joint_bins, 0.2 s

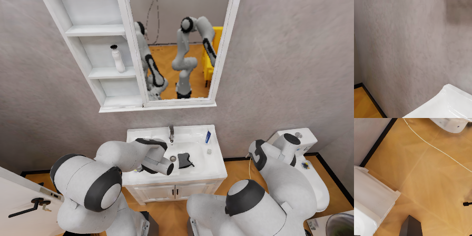R joints -10 -24 -50 -147 -23 129 58, 214 -579 262, 0 0 -100, -82 -57 0, 78. L joints -60 -9 30 -163 91 110 -108, 375 178 200, 60 71 -37, 77 -64 0, 64. Camera -122 -40 1116, 65 -4 -76, -7 -100 0

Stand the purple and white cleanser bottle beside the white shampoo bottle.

128 128 128 128 128 128 128 254 123 150 127 129 125 134 108 207
